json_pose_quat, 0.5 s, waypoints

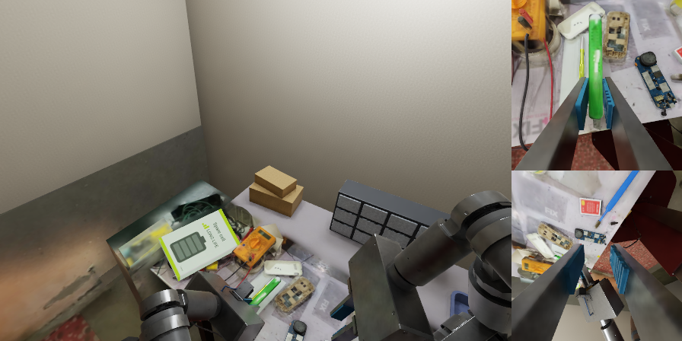R 258 -150 179, 5 30 -95, -98 20 1, 30. L 351 10 61, 41 -40 -82, -70 -71 0, 15. Base. Camera 55 1 643, 83 0 -56, 0 -100 0
{"right": {"position": [0.258, -0.150, 0.179], "rotation": [0.116, -0.626, 0.765, 0.099], "gripper": 0.030}, "left": {"position": [0.351, 0.010, 0.061], "rotation": [0.112, 0.882, -0.362, 0.280], "gripper": 0.015}, "base": [0.000, 0.000, 0.000]}

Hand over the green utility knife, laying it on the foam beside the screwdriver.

{"right": {"position": [0.259, -0.151, 0.178], "rotation": [0.115, -0.620, 0.770, 0.097]}, "left": {"position": [0.351, 0.012, 0.060], "rotation": [0.108, 0.885, -0.353, 0.283], "gripper": 0.000}}
